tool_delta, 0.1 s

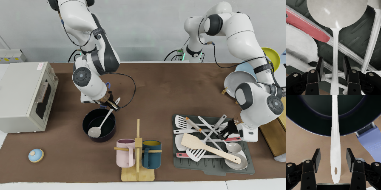R -137 773 467, 18 96 21, -75 -1 67, 49. L 429 831 340, -16 98 7, -75 -8 -65, 38. Camera 883, 2 82 58, 100 -2 0

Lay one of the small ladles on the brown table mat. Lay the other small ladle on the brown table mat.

R494504508500500499499 L498503508499501501501
